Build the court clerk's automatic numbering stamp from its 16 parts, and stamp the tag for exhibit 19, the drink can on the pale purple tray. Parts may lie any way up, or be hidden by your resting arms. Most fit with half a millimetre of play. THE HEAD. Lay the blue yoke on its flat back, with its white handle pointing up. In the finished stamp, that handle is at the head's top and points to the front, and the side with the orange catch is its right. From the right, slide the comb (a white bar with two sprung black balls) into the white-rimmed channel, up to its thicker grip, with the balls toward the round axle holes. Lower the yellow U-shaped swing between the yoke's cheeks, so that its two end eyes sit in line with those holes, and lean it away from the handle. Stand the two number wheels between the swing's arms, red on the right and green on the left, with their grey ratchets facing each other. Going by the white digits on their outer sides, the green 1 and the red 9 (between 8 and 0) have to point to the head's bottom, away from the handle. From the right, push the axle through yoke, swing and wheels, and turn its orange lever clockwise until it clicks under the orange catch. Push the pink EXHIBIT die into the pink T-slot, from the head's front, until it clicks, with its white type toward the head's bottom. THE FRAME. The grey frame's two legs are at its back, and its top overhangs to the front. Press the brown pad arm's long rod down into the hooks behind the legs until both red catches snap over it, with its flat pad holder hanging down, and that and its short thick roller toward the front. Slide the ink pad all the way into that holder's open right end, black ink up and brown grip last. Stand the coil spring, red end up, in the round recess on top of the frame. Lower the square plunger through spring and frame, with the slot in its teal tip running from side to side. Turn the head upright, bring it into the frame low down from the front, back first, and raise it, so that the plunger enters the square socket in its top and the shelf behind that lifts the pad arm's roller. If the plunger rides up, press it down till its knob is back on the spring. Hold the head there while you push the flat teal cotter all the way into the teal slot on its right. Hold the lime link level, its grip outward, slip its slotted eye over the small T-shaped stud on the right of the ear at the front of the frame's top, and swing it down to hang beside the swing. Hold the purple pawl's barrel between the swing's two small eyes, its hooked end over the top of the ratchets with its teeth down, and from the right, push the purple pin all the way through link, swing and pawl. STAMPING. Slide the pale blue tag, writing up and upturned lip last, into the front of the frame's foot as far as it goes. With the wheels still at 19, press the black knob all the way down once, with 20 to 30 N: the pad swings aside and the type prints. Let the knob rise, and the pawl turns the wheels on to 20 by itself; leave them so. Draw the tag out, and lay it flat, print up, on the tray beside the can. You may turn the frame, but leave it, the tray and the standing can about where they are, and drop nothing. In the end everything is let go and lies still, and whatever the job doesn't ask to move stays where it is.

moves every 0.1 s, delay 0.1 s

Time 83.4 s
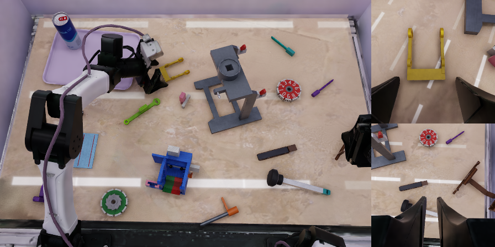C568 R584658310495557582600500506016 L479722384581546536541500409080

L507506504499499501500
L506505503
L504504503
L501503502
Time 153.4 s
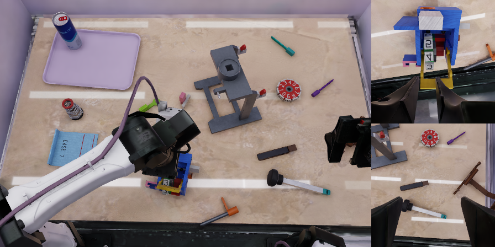C568 R584657310494557582600500507085 L485692296506597521599498483023

L500503500
L500503500
L500502500
L500502500
L500502500
L500502500
L500502500
L500502500
L500502500
R498505506500497499500 L486498505504500501500
R496511512499495498500 L472494510509500501500
R495516518499492498500 L459491514513500501500
R496518517498492498500 L461490513513500501500
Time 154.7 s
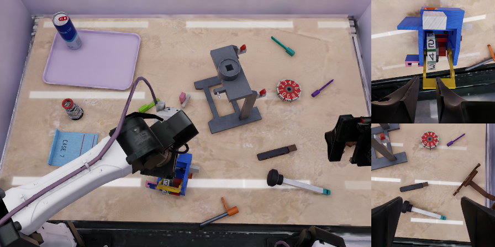C568 R583657312493556583600499509085 L481692297504597525599500484023

R496523518497492497500 L462485514514500500500
R495523519498490497500 L463484513514501500500
R493525520498489496500 L459485513514501501500
R494530525497488496500 L456481513516501500500
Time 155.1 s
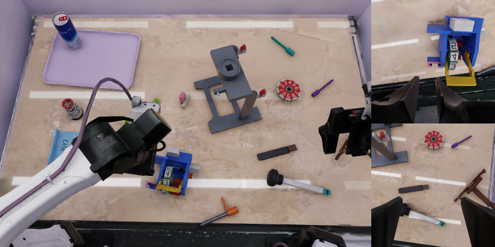C568 R583664317488559580599499516085 L470686300506593536599499487023

R493534530496486495500 L457480513516501500500
R493539533494486495500 L458481513516502500500
R494537537495485494500 L459482513515502500500
R494531539497485493500 L460482512515504500500
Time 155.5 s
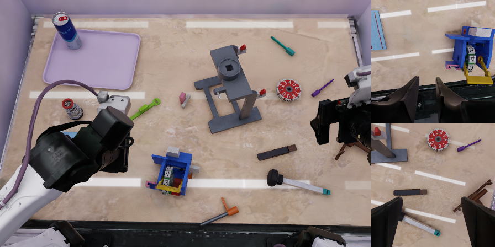C568 R582673327480565574596497528085 L457678303507586550599498489023

R495524538499485493500 L465483510514505499500
R495525536499486494500 L466483511514505499500
R495523535499486494500 L467483511514506500500
R494524535498485494500 L466483513514505501500
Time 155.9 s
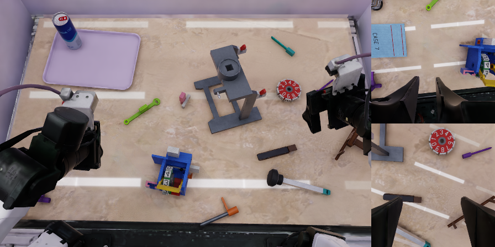C568 R581684338475570567592496539085 L443672305507579561600498492023

R494517526499488495500 L478489511511506501500
R493520525498488495500 L485490510510507501500
R493522525498487495500 L490490510509508501500
R492527531496486495500 L487488511510507501500
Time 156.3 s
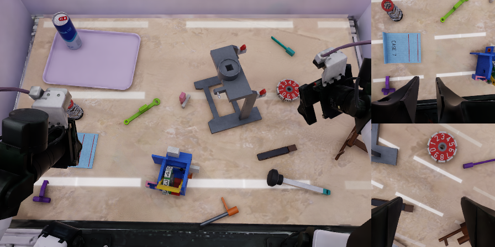C568 R581691346471574561587494548085 L435667307506574567600499492023

R493523523497489496500 L490489510509505500500
R493526518494488497500 L491486510511506500500
R492527516493487497500 L490483511512506500500
R491530519491486497500 L486480512513505500500
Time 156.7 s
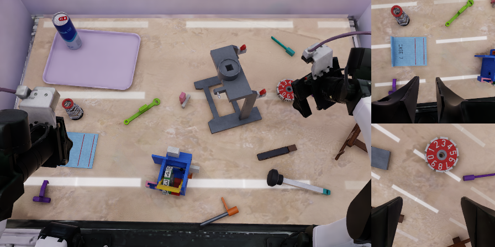C568 R581698355468577555582493556085 L430665308505570571600500492023

R491537518489487496500 L479479511513504500500
R492535514489488496500 L478479511513504500500
R495526513491490496500 L479478511513505501500
R497520510493492496500 L485478511513506501500
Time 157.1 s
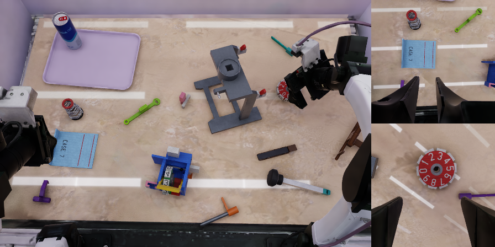C568 R580709363466582546576496565085 L420663308501567574600499499023

R498517506494494496500 L490477511513508502500
R497515500494495497500 L494479511512508502500
R496515497494496497500 L498481510511508502500
R496514495494497498500 L502484510510508502500
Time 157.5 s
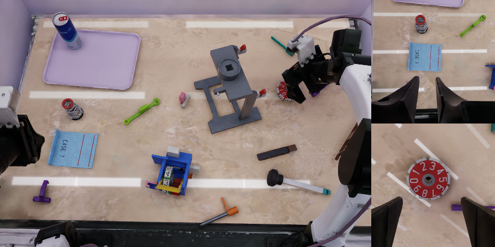C568 R580712368465583543574496568085 L416661308502564577600498499023

R495514495495498498500 L503485510509507502500
R495515495495499498500 L503486510509506503500
R494515496496499498500 L501486509508505503500
R495515498496499498500 L501486509508504503500
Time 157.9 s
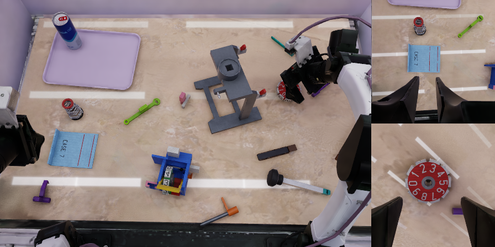C568 R579714368465584542573497568085 L417660309504563578600498496023

R496513498496500498500 L501488508507504502500
R497511497496500498500 L500490506506502502500
R497507496497500498500 L500493503504501501500
R497504497 L500497501
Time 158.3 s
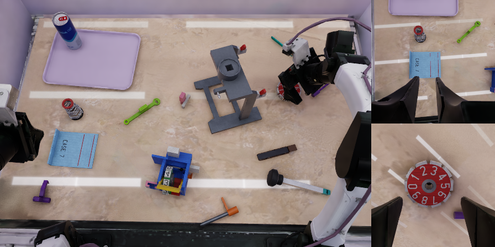C568 R579717368465585540573497568085 L417658311506558582600500493023

R497504497
R497504496
R497504496 L499502499
R498503496 L499502499
